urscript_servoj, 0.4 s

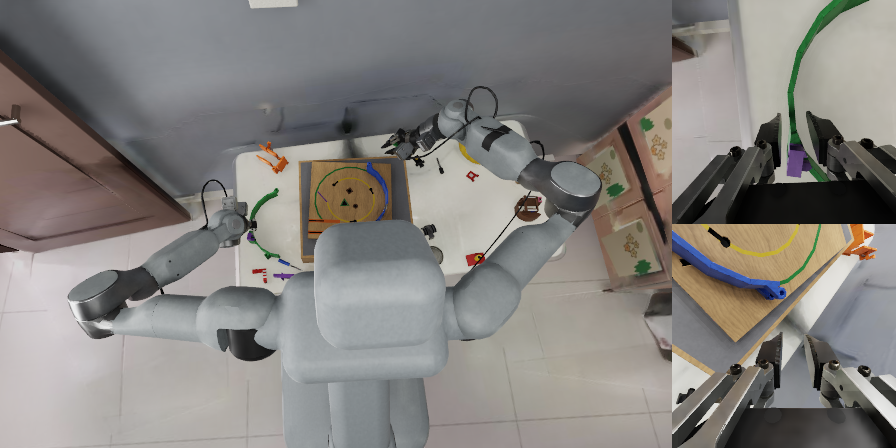R joints 24 40 -76 79 2 27 -39, 573 -146 199, 22 53 -82, 55 62 56, 23. L joints 25 -15 45 -111 -110 26 -41, 368 344 51, 26 0 -96, 5 -100 1, 24. Camera -43 50 1316, 31 -1 -95, -5 -100 0
servoj([0.4245, 0.6947, -1.3343, 1.3824, 0.0412, 0.4686, -0.6864]) # right
rq_move(196) # right
servoj([0.4422, -0.2581, 0.7930, -1.9347, -1.9115, 0.4583, -0.7172]) # left
rq_move(195) # left

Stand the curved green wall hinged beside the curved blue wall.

servoj([0.4169, 0.7007, -1.3321, 1.3671, 0.0395, 0.4803, -0.6713]) # right
rq_move(194) # right
servoj([0.4177, -0.2778, 0.8323, -1.9170, -1.9145, 0.4418, -0.7287]) # left
rq_move(196) # left
